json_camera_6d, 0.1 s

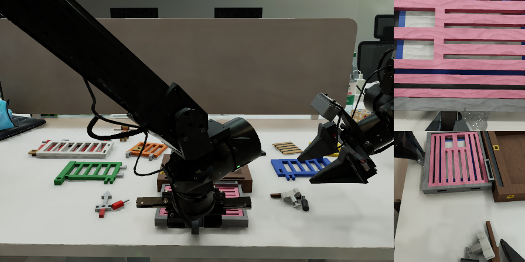R 198 65 581, -82 52 24, 8 -31 95, 90. L -3 156 550, 1 63 78, 100 1 -1, 13. Camera 343, 0 -95 -32
{"right": {"position": [0.198, 0.065, 0.581], "rotation": [-0.571, -0.792, -0.214, 0.081, -0.314, 0.946], "gripper": 0.090}, "left": {"position": [-0.003, 0.156, 0.550], "rotation": [0.014, -0.777, 0.629, 1.000, 0.008, -0.013], "gripper": 0.013}}

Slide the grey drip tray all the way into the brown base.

{"right": {"position": [0.198, 0.065, 0.581], "rotation": [-0.571, -0.792, -0.215, 0.080, -0.314, 0.946], "gripper": 0.090}, "left": {"position": [-0.002, 0.153, 0.552], "rotation": [0.006, -0.774, 0.634, 1.000, 0.003, -0.006], "gripper": 0.000}}
